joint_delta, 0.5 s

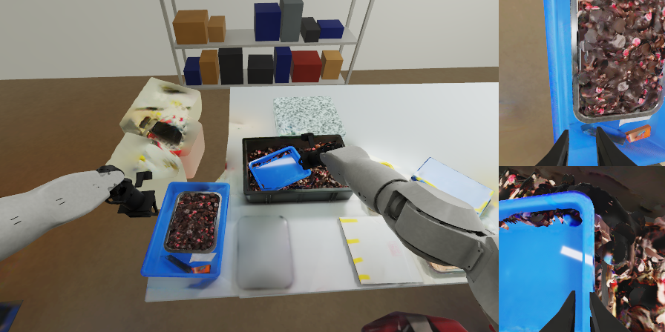R joints -58 -13 77 20 -65 -23 20, 856 -152 80, 54 35 -76, 40 -91 -12, 11. L joints 61 65 -89 -87 115 50 -21, 569 380 154, 13 -21 -97, -5 -98 20, 22. Torso joints -223. Base. Camera 158 61 848, 66 1 -75, 0 -100 -1

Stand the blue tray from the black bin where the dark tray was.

R502390461719461406395489 L500500500500500500500499 B500500500
